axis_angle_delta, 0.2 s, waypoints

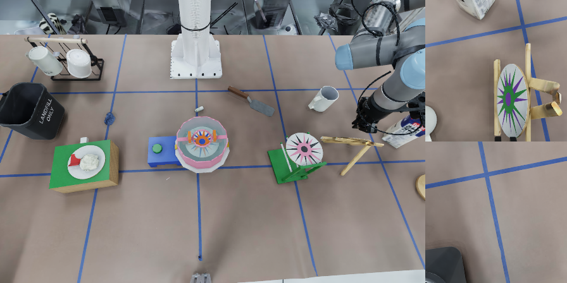R 442 -802 207, -11 -4 -99, -20 -98 7, 87. L 525 563 205, -7 20 -98, 98 -17 -10, 12. Camera 852 -1 823, -41 6 -91, 6 100 4

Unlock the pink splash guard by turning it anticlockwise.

right position: 0.3 0.3 0.0
left position: 0.0 0.0 0.0; rotation: 0.51 0.39 0.77 0.1; gripper: 1.3
